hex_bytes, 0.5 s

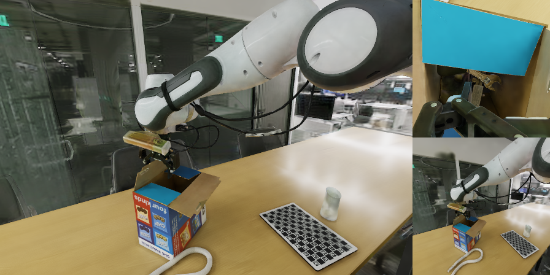R -179 332 643, -13 99 9, -92 -16 37, 88. Camera 608, -1 30 95, 100 3 0

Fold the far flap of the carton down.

8275D09729948058B7002
